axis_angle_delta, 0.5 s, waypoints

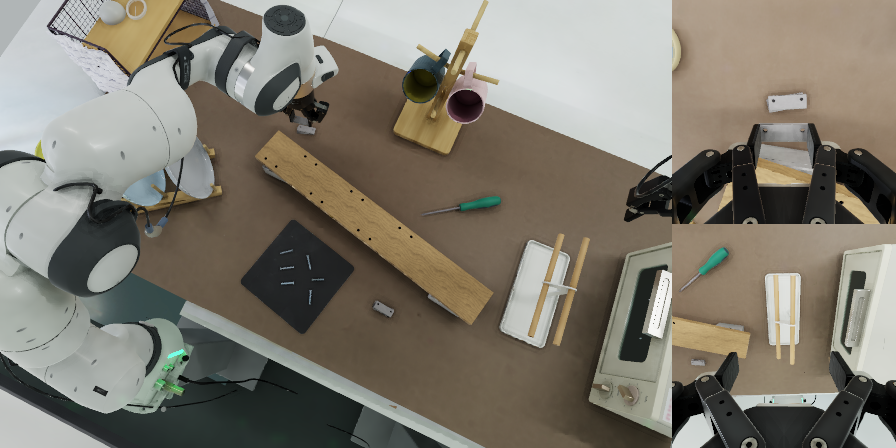R 565 -369 381, -5 -5 -100, 0 -100 5, 88. L 647 297 77, 2 1 -100, 13 -99 0, 45. Camera 228 16 979, 23 10 -97, 41 -91 0

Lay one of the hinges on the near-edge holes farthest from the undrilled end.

left position: -9.0 1.7 3.2; rotation: -0.03 0.08 -1.00 12.5; gripper: 0.5
